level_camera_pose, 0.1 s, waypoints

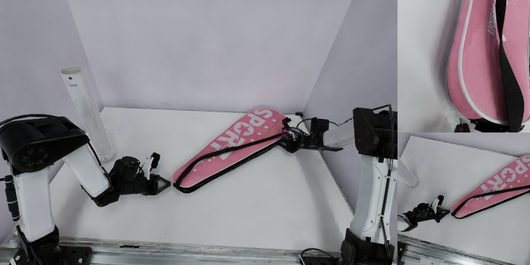R 401 650 689, -45 59 67, -83 -1 -55, 31. L -102 648 444, 75 52 41, 66 -61 -44, 0. Camera 670, 2 66 75, 100 -2 0
R600662422455559567417499445031 L474662361575552541566439456000

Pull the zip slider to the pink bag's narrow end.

R601663422455560567416499445030
